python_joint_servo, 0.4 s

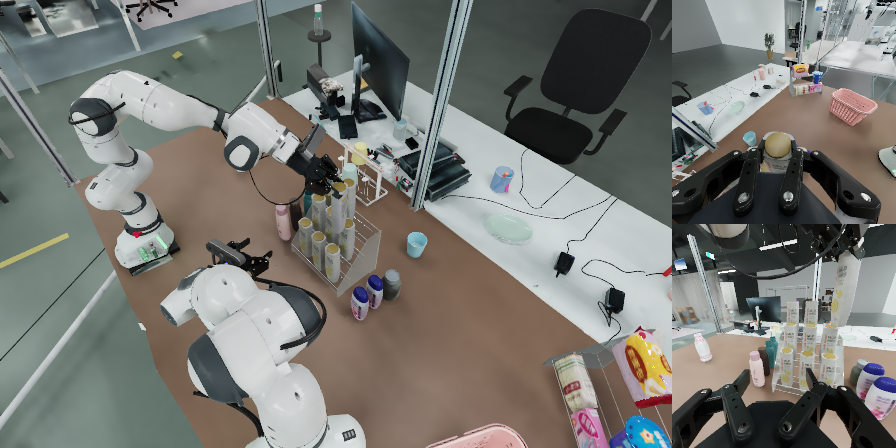R joints 66 7 22 -133 -98 111 139, 236 38 287, 92 30 -23, 31 -95 0, 88. L joints -60 5 6 -111 -15 169 17, 462 -80 487, 44 -68 -59, -84 -55 0, 40. Camera -54 -692 1262, 42 51 -76, 78 -63 0
right.servo_j([1.155, 0.130, 0.384, -2.319, -1.716, 1.942, 2.432])
right.gripper.move(0.088)
left.servo_j([-1.047, 0.088, 0.113, -1.933, -0.267, 2.952, 0.294])
left.gripper.move(0.040)

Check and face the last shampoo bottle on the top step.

left.servo_j([-1.187, 0.128, 0.324, -1.876, 0.356, 2.922, -0.442])
left.gripper.move(0.001)
